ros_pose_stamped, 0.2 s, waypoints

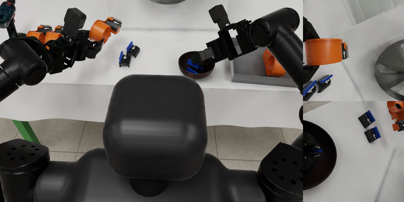R 570 -132 59, 36 65 -67, 72 -65 -24, 6. L 603 229 119, 90 -33 -28, -41 -86 -31, 47. Camera -216 -22 685, 68 5 -74, 5 -100 -2
right_pose: {position: {x: 0.5698, y: -0.1320, z: 0.0593}, orientation: {x: -0.853, y: -0.329, z: -0.309, w: 0.260}}
right_gripper: {position: 0.0057}
left_pose: {position: {x: 0.6032, y: 0.2295, z: 0.1188}, orientation: {x: 0.756, y: -0.265, z: 0.598, w: 0.007}}
left_gripper: {position: 0.0465}

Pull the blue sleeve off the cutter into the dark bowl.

right_pose: {position: {x: 0.5681, y: -0.1350, z: 0.0518}, orientation: {x: -0.855, y: -0.329, z: -0.306, w: 0.258}}
right_gripper: {position: 0.0186}
left_pose: {position: {x: 0.6261, y: 0.2902, z: 0.1049}, orientation: {x: 0.770, y: -0.179, z: 0.612, w: -0.007}}
left_gripper: {position: 0.0029}
